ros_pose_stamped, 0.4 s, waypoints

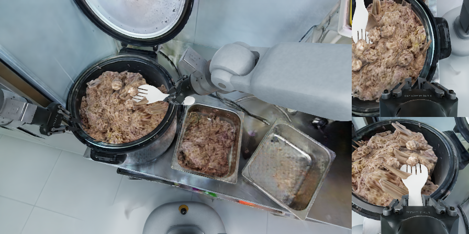R 512 72 302, 25 51 -82, 90 -43 1, 31. L 416 357 294, 15 -31 -94, -93 27 -24, 16. Camera 180 52 876, 40 -1 -91, -4 -100 0
right_pose: {position: {x: 0.5119, y: 0.0715, z: 0.3016}, orientation: {x: -0.807, y: -0.508, z: -0.256, w: 0.157}}
right_gripper: {position: 0.0307}
left_pose: {position: {x: 0.4158, y: 0.3574, z: 0.2936}, orientation: {x: 0.580, y: -0.796, z: 0.172, w: 0.032}}
left_gripper: {position: 0.0160}

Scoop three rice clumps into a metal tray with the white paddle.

right_pose: {position: {x: 0.5143, y: 0.0782, z: 0.2974}, orientation: {x: -0.804, y: -0.505, z: -0.266, w: 0.167}}
right_gripper: {position: 0.0000}
left_pose: {position: {x: 0.4145, y: 0.3580, z: 0.2897}, orientation: {x: 0.581, y: -0.795, z: 0.170, w: 0.035}}
left_gripper: {position: 0.0161}
